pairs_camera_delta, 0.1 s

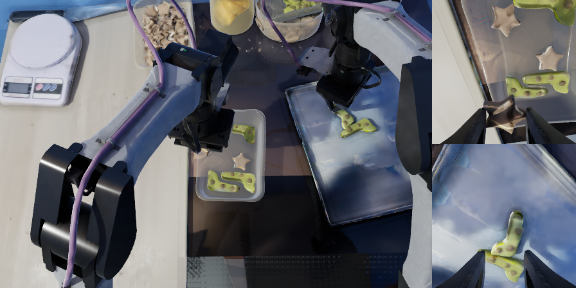R 240 -85 892, 8 45 89, 61 -73 31, 31. L -19 1 828, 7 41 91, 98 16 -15, 31. Camera 860, -8 -40 -91

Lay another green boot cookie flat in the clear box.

R: position x=+5 y=-9 z=-14 rotation rx=+2.8 ry=+0.7 rz=+1.7 grip=+1 | L: position x=+10 y=+2 z=+7 rotation rx=+0.2 ry=+0.6 rz=+0.1 grip=-2
